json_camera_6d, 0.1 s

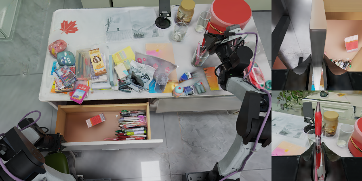R 316 -243 851, -38 -89 27, 92 -35 16, 11. L -351 262 939, 0 37 93, -3 -93 37, 17. Camera 1362, 0 -39 -92
{"right": {"position": [0.316, -0.243, 0.851], "rotation": [0.046, -0.306, -0.951, 0.923, -0.350, 0.157], "gripper": 0.011}, "left": {"position": [-0.351, 0.262, 0.939], "rotation": [-0.999, 0.031, -0.011, -0.033, -0.927, 0.373], "gripper": 0.017}}

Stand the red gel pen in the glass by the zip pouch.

{"right": {"position": [0.319, -0.234, 0.861], "rotation": [0.046, -0.308, -0.950, 0.924, -0.349, 0.158], "gripper": 0.000}, "left": {"position": [-0.350, 0.268, 0.937], "rotation": [-0.999, 0.037, -0.002, -0.035, -0.920, 0.390], "gripper": 0.000}}
